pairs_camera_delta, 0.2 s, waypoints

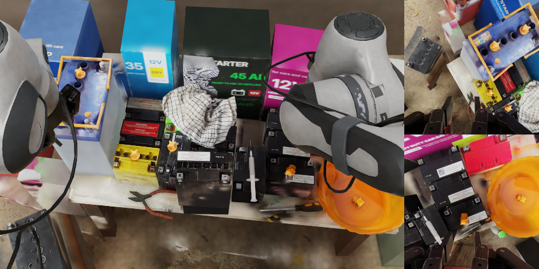R 219 16 937, 0 49 87, 88 42 -24, 34. L -260 -4 836, -2 29 96, 57 -78 25, 34. Camera 1049, -1 -49 -87

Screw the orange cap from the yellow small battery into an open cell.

R: position x=-3 y=+9 z=+35 rotation rx=-0.2 ry=+0.9 rz=+0.8 grip=+1 | L: position x=+24 y=-13 z=+16 rotation rx=-3.0 ry=-3.0 rz=-8.7 grip=+1
